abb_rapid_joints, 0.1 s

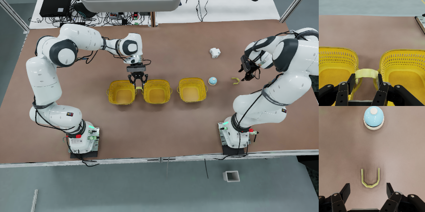R joints -19 0 -2 -153 22 146 -134, 370 -637 81, -2 22 -97, 100 7 -1, 74. L joints -10 34 -35 -109 -11 104 139, 278 131 119, -70 0 -71, -1 100 1, 49. Camera -303 -4 1197, 37 -1 -93, -3 -100 -1
T_ROB_R: MoveAbsJ [-19.1,0.3,-2.2,-153.5,22.5,146.3,-133.6], vmax, fine, tool0;
T_ROB_R: g_MoveTo 74.5;
T_ROB_L: MoveAbsJ [-10.4,33.9,-34.9,-108.8,-10.8,104.3,139.0], vmax, fine, tool0;
T_ROB_L: g_MoveTo 49.2;

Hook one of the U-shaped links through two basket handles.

T_ROB_R: g_MoveTo 74.8;
T_ROB_L: MoveAbsJ [-10.7,35.4,-34.6,-108.9,-10.5,105.2,139.5], vmax, fine, tool0;
T_ROB_L: g_MoveTo 8.8;
